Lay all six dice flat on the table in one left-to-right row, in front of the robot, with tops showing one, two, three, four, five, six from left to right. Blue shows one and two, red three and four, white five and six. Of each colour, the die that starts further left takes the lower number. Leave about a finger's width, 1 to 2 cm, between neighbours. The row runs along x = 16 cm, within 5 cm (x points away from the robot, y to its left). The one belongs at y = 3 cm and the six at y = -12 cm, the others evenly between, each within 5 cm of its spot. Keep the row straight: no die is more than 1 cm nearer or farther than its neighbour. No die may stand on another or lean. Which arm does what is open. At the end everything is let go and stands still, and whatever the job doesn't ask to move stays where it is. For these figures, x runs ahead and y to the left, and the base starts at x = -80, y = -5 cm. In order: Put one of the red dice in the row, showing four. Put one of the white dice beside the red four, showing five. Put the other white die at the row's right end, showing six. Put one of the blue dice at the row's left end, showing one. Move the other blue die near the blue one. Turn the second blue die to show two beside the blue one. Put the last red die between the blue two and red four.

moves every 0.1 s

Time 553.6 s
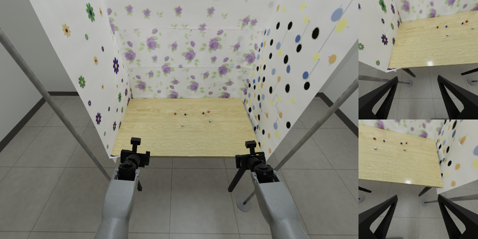C546 R586686363507562578599485503089e580654212 L445682365494561579599514497089e450654214 E500547

B505501499
B509503499
B514504499
B517506498
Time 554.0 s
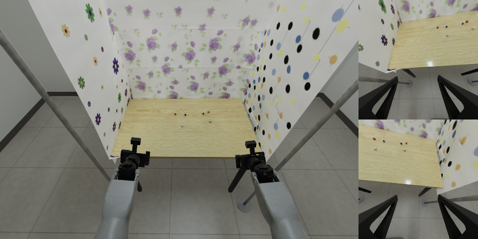C546 R586686364507562578599485503089e580654212 L445682366494561579599514496089e450654214 E500547

B519506498
B519507499
B519507499
B519507499
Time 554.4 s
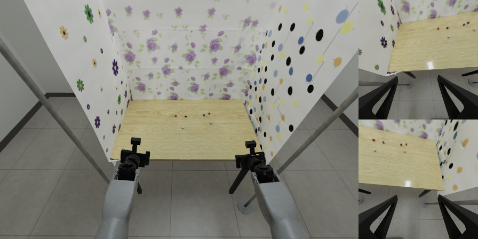C547 R591687357507562578599485503089e586654206 L450682359494561579599514497089e455654207 E500547

B519507499
B519507499
B519507499
B519507499
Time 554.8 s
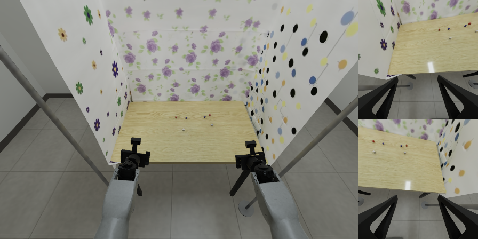C546 R588685366506562578599485504089e584653214 L447681366494561579599514498089e453653215 E500547

B519507499
B519506499
B520506498
B520506498
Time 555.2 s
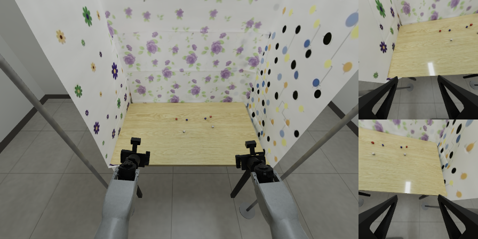C546 R585685363507562578599485503089e580653211 L444681364494561579599514497089e449653212 E500547

B520507499
B519507499
B519507499
B519507499
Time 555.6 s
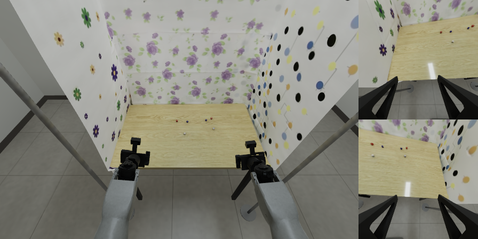C547 R590691363507562578599485503089e585659212 L449687365494561579599514497089e455659213 E500547

B519507499
B519507499
B519507498
B519507499
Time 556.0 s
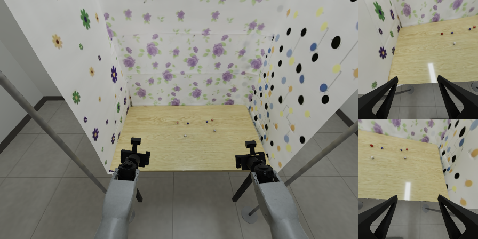C547 R586688362507562578599485503089e581656211 L445684363494561579599514497089e450656212 E500547

B519507499
B519507499
B519507499
B519507499
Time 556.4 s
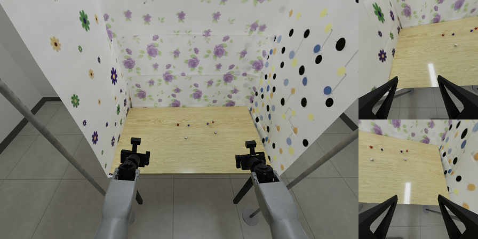C546 R588687362507562578599485503089e583655211 L447683364494561579599514497089e452655212 E500547

B519507499
B519507499
B519507498
B519507498
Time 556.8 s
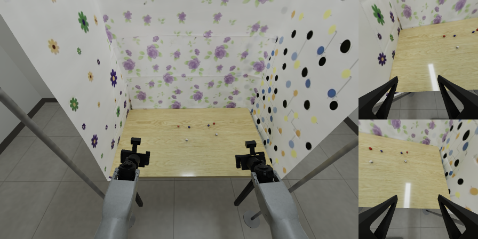C546 R585687363507562578599485503089e579655212 L444682366495561579599514496089e449655214 E500547

B519507499
B519506499
B519506499
B519506499
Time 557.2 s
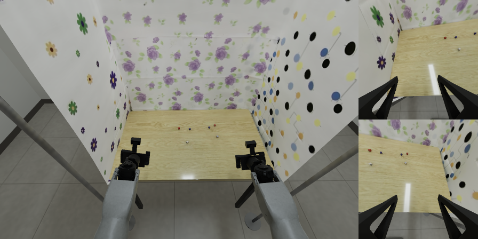C546 R585684363507562578599485503089e579652212 L444680365494561579599514497089e449652213 E500547

B519507499
B519507499
B519507499
B519507498
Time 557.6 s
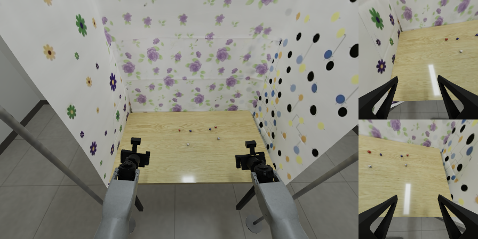C546 R584688361507562578599485503089e578656210 L443684364495561579599514496089e448656212 E500547

B519507498
B519507499
B520507499
B520507499
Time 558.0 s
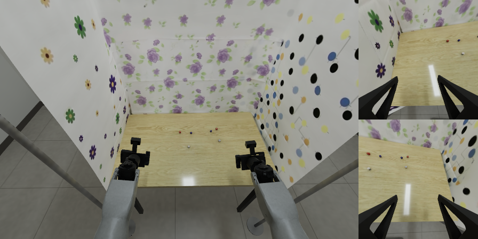C547 R585686364507562578599485503089e580654213 L444682366494561579599514497089e450654214 E500547

B520507499
B519507499
B519507499
B519507499
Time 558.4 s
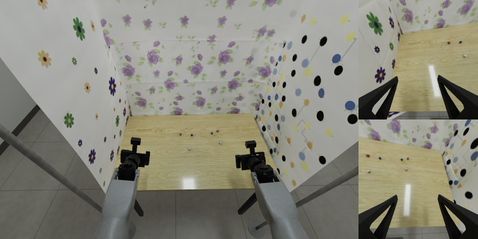C547 R587688364507562578599485503089e582655212 L446683365494561579599514497089e451655213 E500547

B519507499
B519507499
B519507499
B519507498
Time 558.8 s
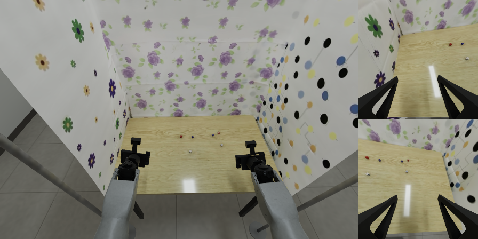C547 R587686363507562578599485503089e582654212 L446682365494561579599514497089e452654213 E500547

B519507498
B519507499
B519507499
B519506499
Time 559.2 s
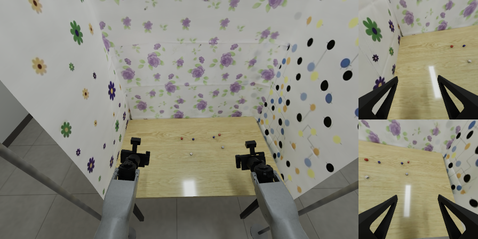C546 R589686361506562578599485504089e585654210 L448682362494561579599514497089e455654211 E500547

B519506499
B519507499
B519507499
B519507499
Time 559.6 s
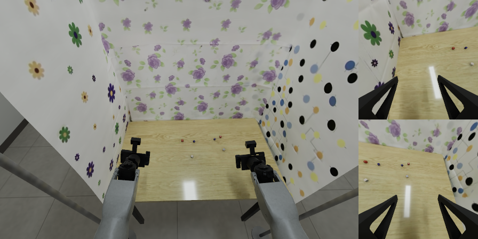C547 R584686365507562578599485503089e579654214 L443682367494561579599514497089e449654215 E500547

B519507499
B519507499
B519507499
B519507499
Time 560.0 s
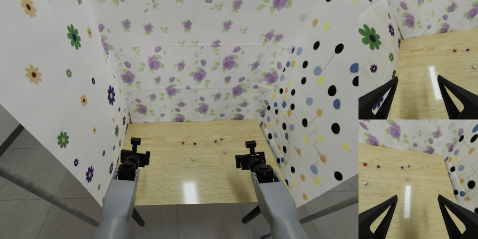C546 R586686365506562578599485504089e582654213 L445682365494561579599514497089e452654214 E500547

B519507498
B519507499
B519507499
B519507499
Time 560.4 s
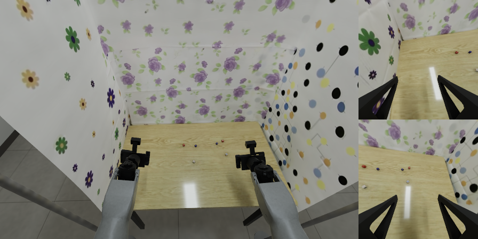C546 R585687367506562578599485505089e582655215 L445682366493561579599514498089e452655215 E500547

B519507499
B519507499
B519507498
B519507498
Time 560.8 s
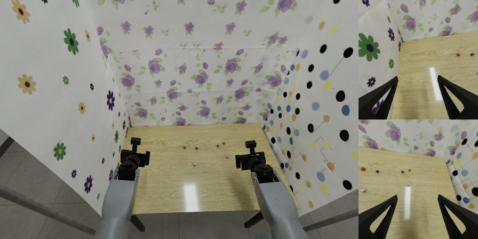C546 R582684363507562578599485503089e576652211 L441680365495561579599514496089e446652214 E500547

B519506499
B519506499
B520506499
B520507499
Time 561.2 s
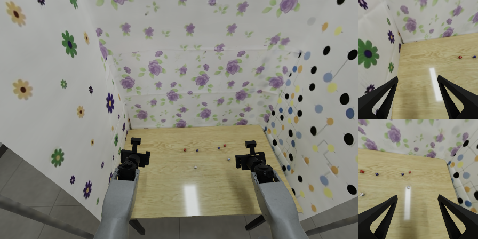C547 R584688363506562578599485504089e580656212 L443684363493561579599514498089e450656212 E500547

B520507499
B519507499
B519507499
B519507498
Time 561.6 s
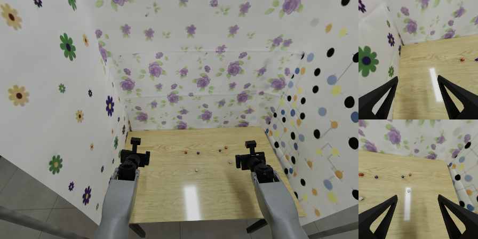C547 R586686367507562578599485504089e582654215 L445682368494561579599514497089e451654216 E500547

B519507498
B519507499
B519507499
B519507499
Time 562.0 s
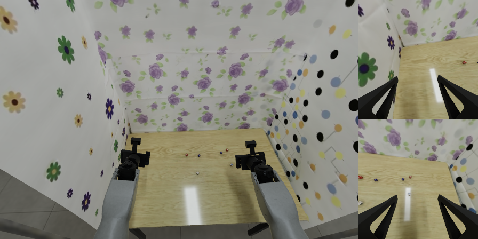C547 R584689363506562578599485504089e581656211 L443684363493561579599514498089e451656211 E500547

B519507499
B519507499
B519507499
B519507498
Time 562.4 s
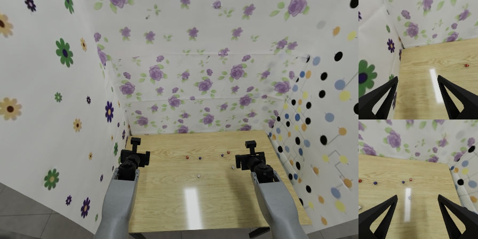C547 R587689363506562578599485505089e584657212 L446685363493561579599514498089e454657211 E500547

B519507499
B519507499
B519507499
B519507499
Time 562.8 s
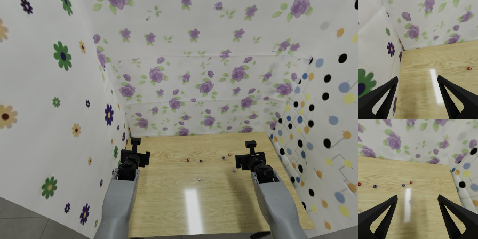C547 R587689361507562578599485504089e582657210 L446685362494561579599514497089e452657211 E500547

B519507499
B519507499
B519507498
B519507498
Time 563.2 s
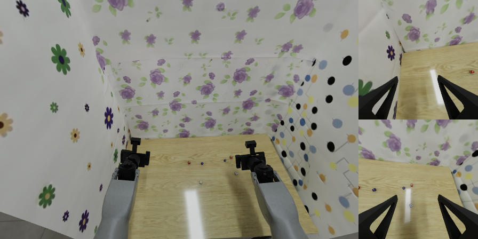C546 R587685364507562578599485503089e582653212 L446681365494561579599514497089e452653213 E500547

B519507498
B519507499
B519507499
B519507499
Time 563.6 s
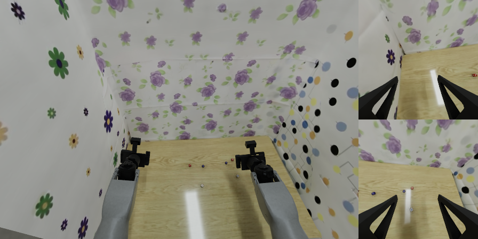C546 R589690364507562578599485503089e584657213 L448685366494561579599514497089e454658215 E500547

B519507499
B519506499
B519506499
B519507499
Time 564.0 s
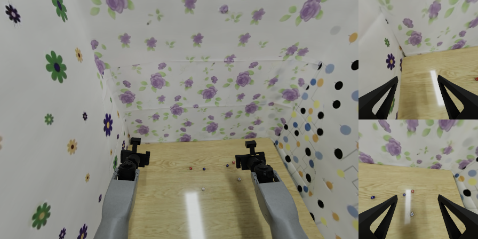C547 R589690364506562578599485504089e585658213 L448685365493561579599514498089e455658213 E500547

B519507499
B519507499
B519507499
B519507499
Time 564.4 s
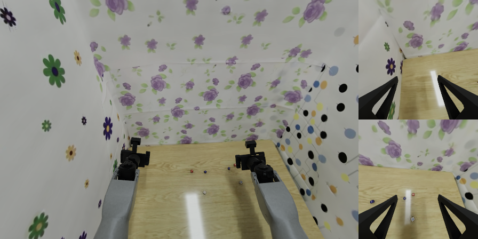C547 R584689361508562578599485502089e578657210 L444685364495561579599514496089e448657213 E500547

B519507499
B519507498
B519507499
B515505499
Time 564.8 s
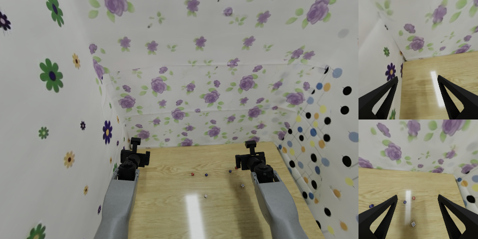C546 R582684364507562578599485503089e576652213 L441680367495561579599514496089e445652215 E500547

B510504499
B505502500
hold
hold
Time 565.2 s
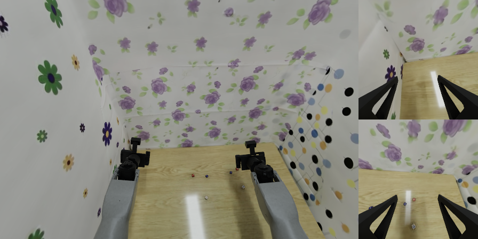C546 R589688365507562578599485503089e584655213 L448683366494561579599514497089e454656214 E500547

hold
R497504494500500501460
R493509488500500501460
R488516478499500501462
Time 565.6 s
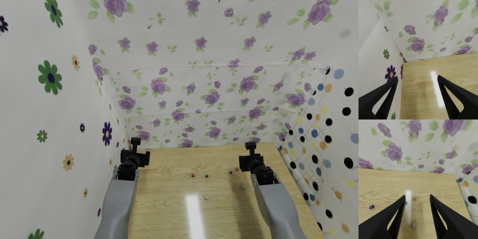C546 R588689362507562578599485503047e584655211 L448683366494561579599514497089e454656214 E500547

R485521471499500502482
R487515478
R488516478
R487516477
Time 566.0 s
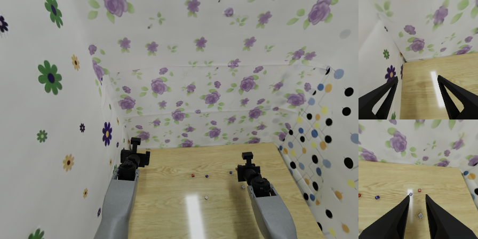C546 R584696353506562578599487503035e581655202 L448683366494561579599514497089e454656214 E500547

R484517473500500501500
R486517478
R488516478
R488515477500500501500
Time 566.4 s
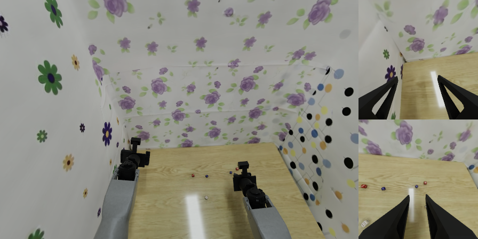C547 R577701342504562578599488504035e578653191 L448683363494561579599514497089e454655211 E500547

R488515476
R486521471
R484521471499499501500
R488515479
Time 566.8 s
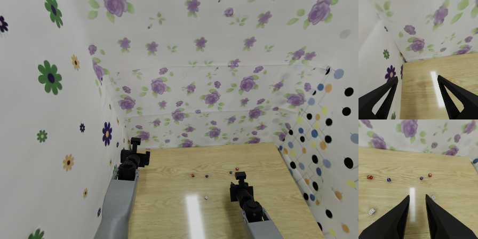C546 R573708335503563578599490505035e575652186 L448683366494561579599514497089e454656214 E500547

R490515479
R488516478500500501500
R488516477500500502500
R486519474498500502500
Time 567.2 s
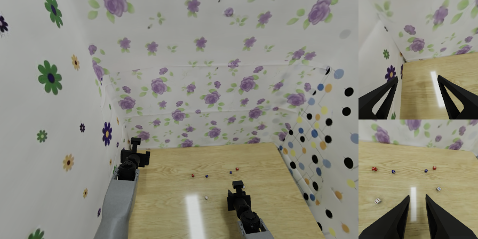C546 R569713327502563578599491505035e574651180 L448683366494561579599514497089e454656214 E500547

R488517477498500502500
R489513481
R491512483500500502500e503496489
R491511484e505496490
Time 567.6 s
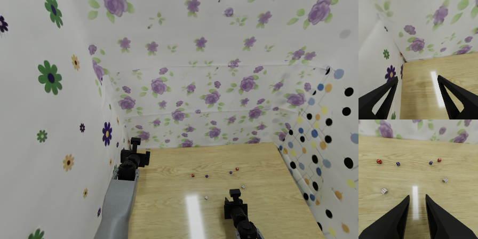C546 R564718320500563578600494505035e572649175 L448683366494561579599514497089e454656214 E500547

R493511485499499501500
R496510486
R496509488499499502500
R496509489
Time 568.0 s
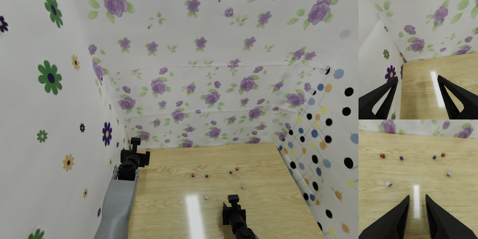C546 R562721315498564577600496506035e573648172 L448683366494561579599514497089e454656214 E500547

R495508490
R496508491500500501500
R496505494
R497505494499500501500
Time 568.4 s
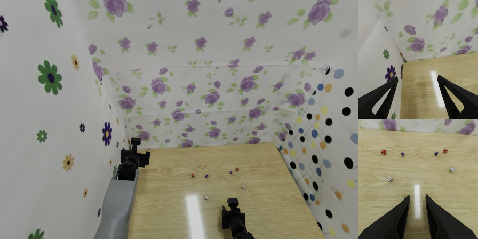C546 R562724312498564577600496506035e573647170 L448683366494561579599514497089e454656214 E500547

R497504494
R497504495500500502500e505499498
R496505494e506499498
R496506494499499501500
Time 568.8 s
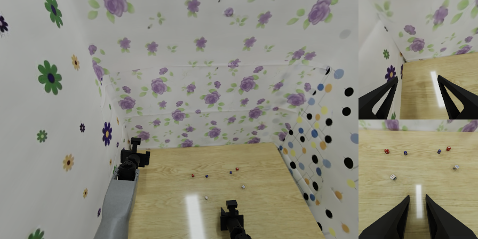C546 R559725311495564577600499507035e574647170 L448683366494561579599514497089e454656214 E500547

R500506495
R499505495499500502500
R499503496
R500501498
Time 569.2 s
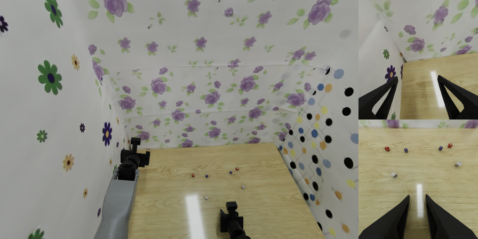C546 R559726309494565576600501507035e574647169 L448683366494561579599514497089e454656214 E500547

hold
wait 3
R504496506
R507491513501500500500
R513493523
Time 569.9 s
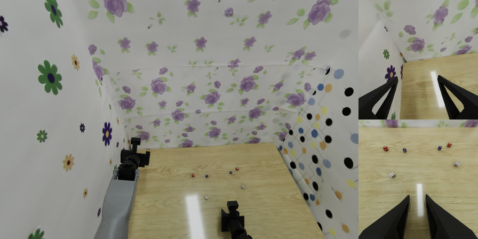C546 R560726311494565576600501507035e575647171 L448683366494561579599514497089e454656214 E500547

R517494533503500499500
R520496538
R520499536
R515499529
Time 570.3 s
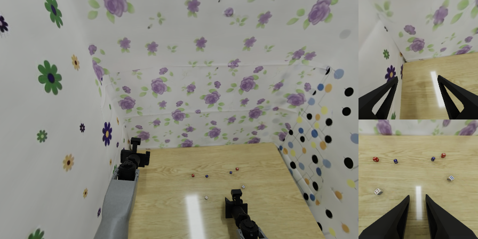C546 R568724324495563577600500507035e578651181 L448683366494561579599514497089e454656214 E500547

R515498529502500500500
R516499531
R515500526
R517497530
